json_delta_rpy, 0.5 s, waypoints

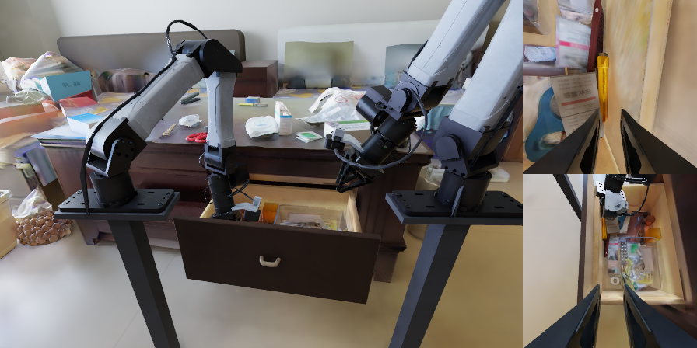R 144 -145 494, 7 56 -82, 99 -13 0, 33. L 159 133 300, -36 -20 -91, -93 8 35, 29. Camera -408 1 801, 89 7 -45, 6 -100 -3

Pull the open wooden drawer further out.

{"right": {"position": {"x": -0.6, "y": 0.2, "z": 0.4}, "rotation": {"roll": -0.2, "pitch": 0.2, "yaw": -0.1}, "grip": 0.34}, "left": {"position": {"x": -4.6, "y": 5.0, "z": 1.0}, "rotation": {"roll": 1.9, "pitch": 1.5, "yaw": -0.3}}}
